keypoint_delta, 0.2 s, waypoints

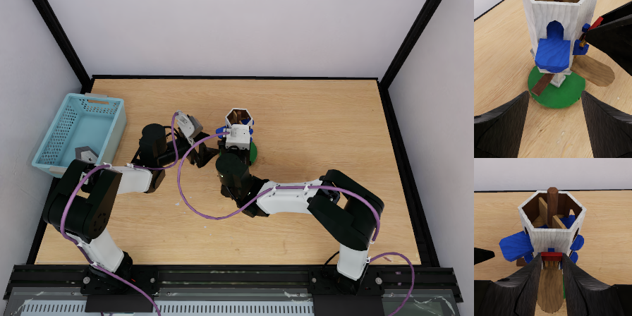R 9 782 514, 8 6 100, 100 -1 -7, 23. L -68 824 524, 84 16 52, 53 -1 -85, 60. Camera 963, 1 87 50, 100 -1 0

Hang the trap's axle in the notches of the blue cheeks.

R499501500524500498478501502 L499499501502502495499502503
